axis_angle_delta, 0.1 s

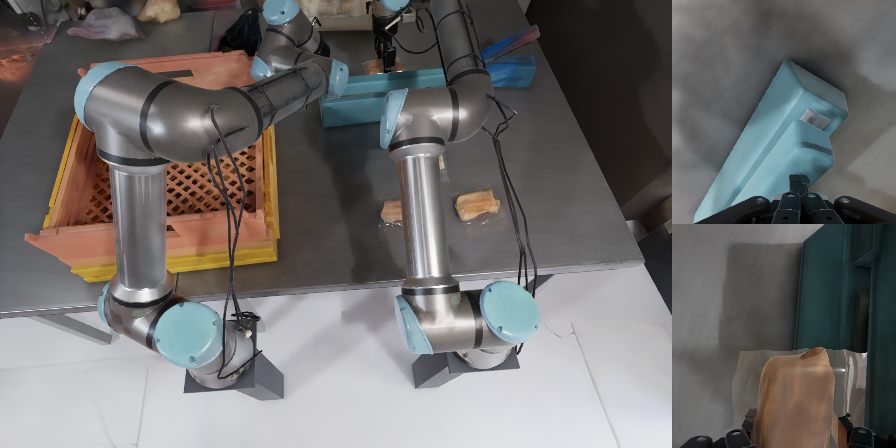R 823 -176 101, -20 -4 -98, -97 -16 20, 63. L 732 -19 159, 27 -41 -87, 83 56 -1, 0. Camera -189 21 942, 48 -1 -88, -6 -100 -2

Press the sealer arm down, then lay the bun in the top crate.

right position: 0.0 0.0 0.0; gripper: 6.3
left position: -0.4 0.8 9.4; rotation: -0.41 -0.75 0.52 0.5; gripper: 0.0
